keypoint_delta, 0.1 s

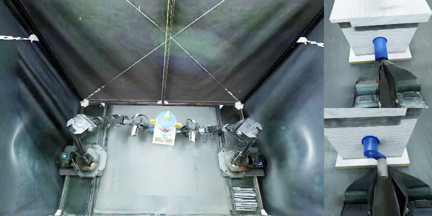R 164 1192 426, -86 50 10, 12 0 99, 14. L -53 1167 436, 86 50 -11, -13 0 -99, 0. Camera 1236, 3 89 46, 100 -3 0

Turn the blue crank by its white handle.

R499499500502499517499499489 L500500500500500500500500500
